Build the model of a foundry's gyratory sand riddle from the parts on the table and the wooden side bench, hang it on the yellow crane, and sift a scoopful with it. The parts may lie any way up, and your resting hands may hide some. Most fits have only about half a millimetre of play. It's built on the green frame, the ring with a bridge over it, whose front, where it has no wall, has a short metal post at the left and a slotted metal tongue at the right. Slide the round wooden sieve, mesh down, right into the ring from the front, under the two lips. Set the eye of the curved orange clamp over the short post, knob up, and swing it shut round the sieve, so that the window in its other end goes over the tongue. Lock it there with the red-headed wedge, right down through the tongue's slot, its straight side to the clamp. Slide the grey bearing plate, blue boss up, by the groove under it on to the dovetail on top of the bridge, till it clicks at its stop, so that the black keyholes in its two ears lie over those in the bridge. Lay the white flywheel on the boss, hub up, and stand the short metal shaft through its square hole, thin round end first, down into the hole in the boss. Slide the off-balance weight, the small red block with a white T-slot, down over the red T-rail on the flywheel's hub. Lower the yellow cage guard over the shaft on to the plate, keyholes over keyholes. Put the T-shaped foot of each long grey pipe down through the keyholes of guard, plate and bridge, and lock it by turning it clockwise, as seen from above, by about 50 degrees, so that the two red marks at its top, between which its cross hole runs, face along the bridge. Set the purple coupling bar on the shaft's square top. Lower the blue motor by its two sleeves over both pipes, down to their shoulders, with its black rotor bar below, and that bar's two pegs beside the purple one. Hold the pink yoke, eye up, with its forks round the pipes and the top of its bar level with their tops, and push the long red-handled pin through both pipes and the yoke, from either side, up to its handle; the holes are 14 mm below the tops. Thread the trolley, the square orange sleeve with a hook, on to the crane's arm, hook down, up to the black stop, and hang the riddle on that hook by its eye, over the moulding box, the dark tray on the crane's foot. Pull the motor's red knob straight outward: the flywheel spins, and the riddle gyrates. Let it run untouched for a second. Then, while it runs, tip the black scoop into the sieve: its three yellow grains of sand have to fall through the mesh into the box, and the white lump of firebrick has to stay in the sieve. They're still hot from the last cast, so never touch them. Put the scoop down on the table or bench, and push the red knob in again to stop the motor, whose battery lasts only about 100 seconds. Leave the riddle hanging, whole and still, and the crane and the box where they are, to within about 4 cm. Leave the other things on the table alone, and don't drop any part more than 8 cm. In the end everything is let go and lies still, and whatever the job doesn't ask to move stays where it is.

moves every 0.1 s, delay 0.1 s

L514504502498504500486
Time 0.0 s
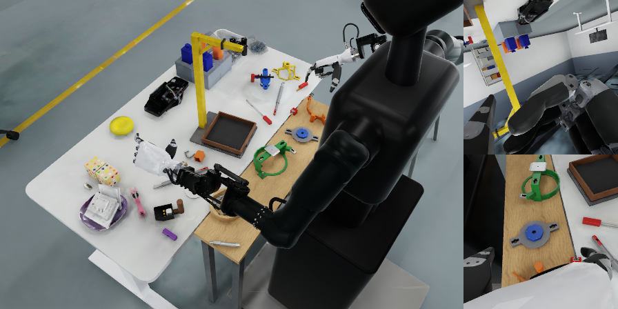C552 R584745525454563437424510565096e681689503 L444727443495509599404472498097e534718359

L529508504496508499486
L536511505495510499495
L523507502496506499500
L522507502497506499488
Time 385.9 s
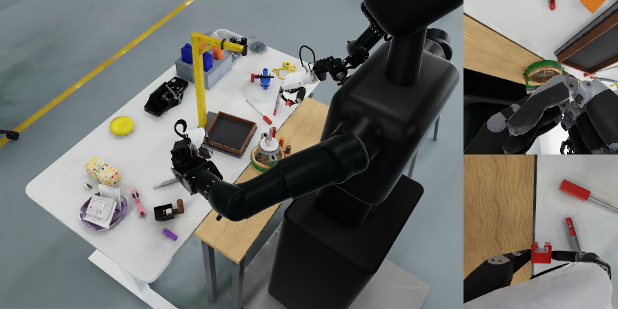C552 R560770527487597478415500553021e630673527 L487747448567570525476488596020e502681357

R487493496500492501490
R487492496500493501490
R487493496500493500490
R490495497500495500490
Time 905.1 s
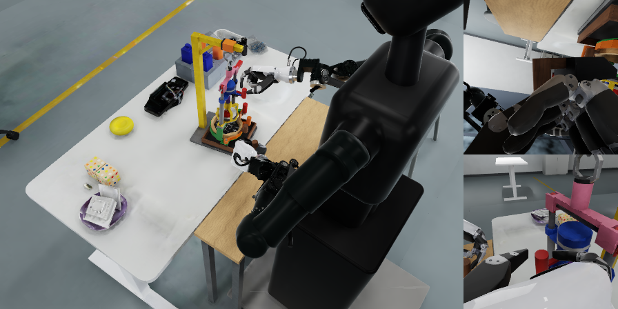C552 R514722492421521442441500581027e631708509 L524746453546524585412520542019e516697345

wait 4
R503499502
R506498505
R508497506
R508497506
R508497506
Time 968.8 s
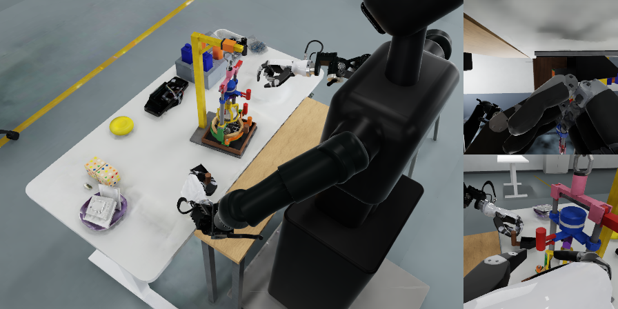C552 R528720499421522442440498580030e646705512 L486769435553521582416501554019e506690357

L501509500
L501508500501500500490e509513497
L501506500e509512494
L499505499
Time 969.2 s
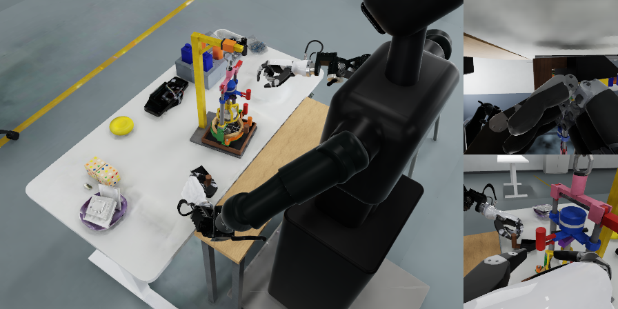C552 R528720499421522442440498580030e646705512 L486771436553521582416500555019e508694357

L500502500
L501502500
L501501500
hold
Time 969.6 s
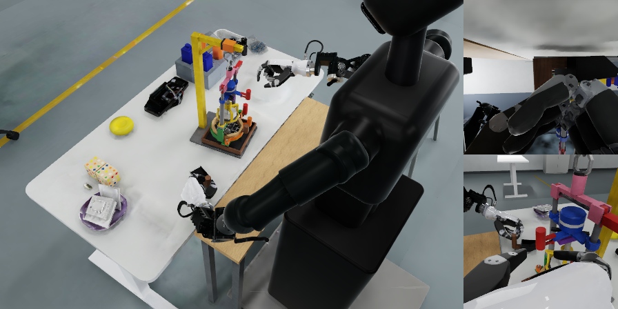C552 R528720499421522442440498580030e646705512 L485772435553520582416500554019e509695356

hold
hold
hold
hold
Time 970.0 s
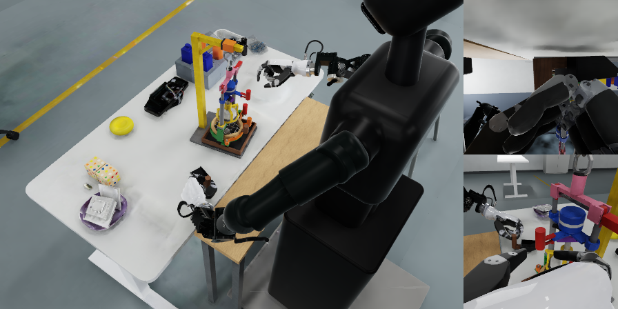C552 R528720499421522442440498580030e646705512 L485772435553520582416500554019e510695356

L501504500
L501506500
L500504500
L499504500
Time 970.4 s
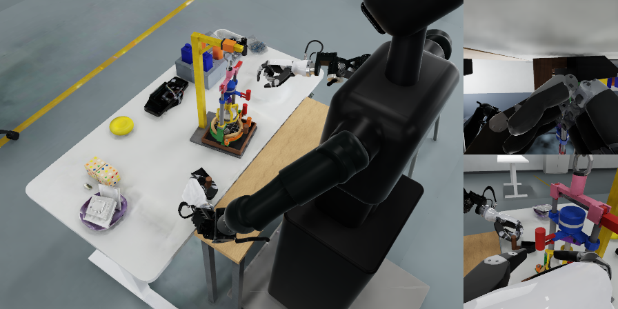C552 R528720499421522442440498580030e646705512 L486774435553520582416501554019e510696357

L499507499e508510497
L500500500
L500500500500500500490
hold
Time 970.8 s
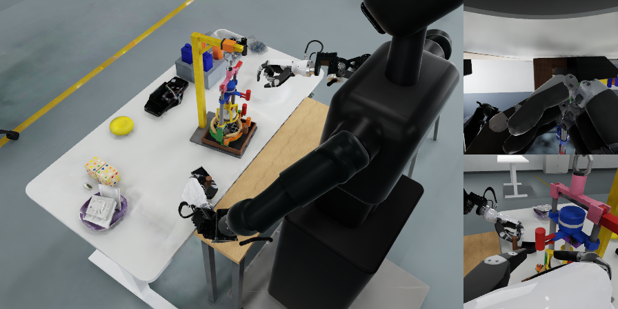C552 R528720499421522442440498580031e646705512 L486774436553520582416500554019e512698356

hold
hold
hold
hold
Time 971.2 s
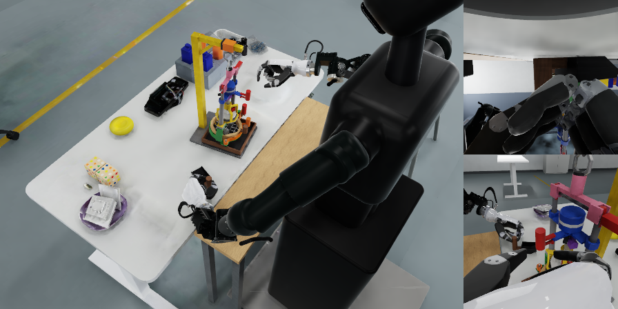C552 R528720499421522442440498580031e646705512 L486774436554520582416500555019e512698357

hold
L500500500500500500516
L500500500500500500516
L500500500500500500514
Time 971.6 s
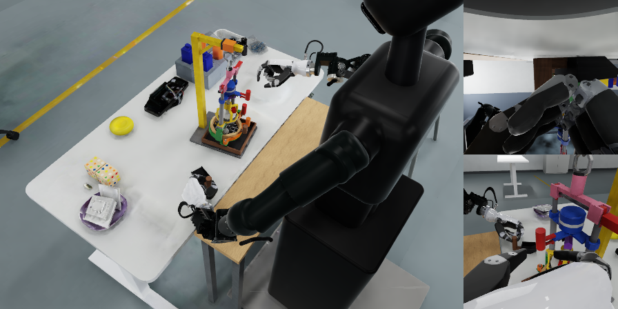C552 R528720499421522442440498580031e646705512 L486774436554520582416499555021e512698357

hold
hold
hold
hold
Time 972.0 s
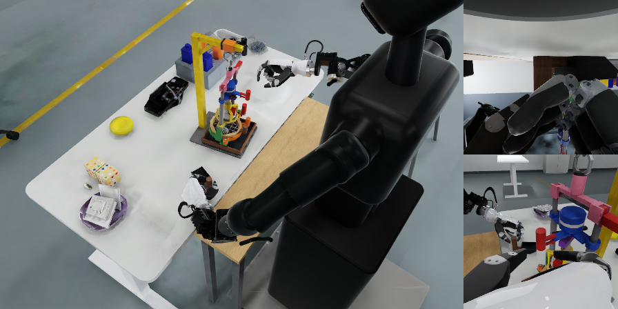C552 R528720499421522442440498580031e646705512 L486774436554520582416499555025e512698356

L496491494
L492483488
L488478484
L489478485
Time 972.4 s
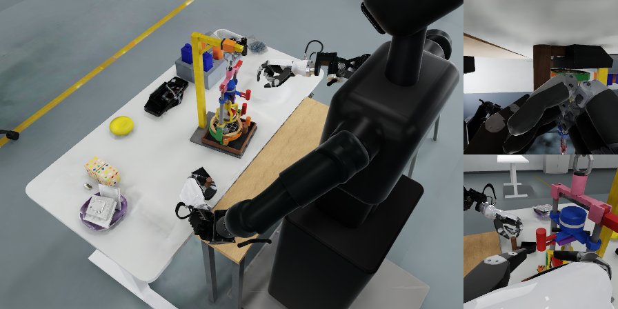C552 R528720499421522442440498580031e646705512 L484770433554520582417500555025e511695353

L493486491e501492486
L497495498e503499492
hold
hold
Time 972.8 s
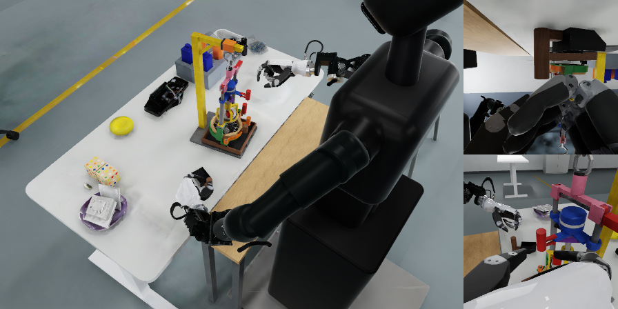C552 R528720499421522442440498580031e646705512 L482766430554520582417499555025e510691349

hold
hold
hold
hold
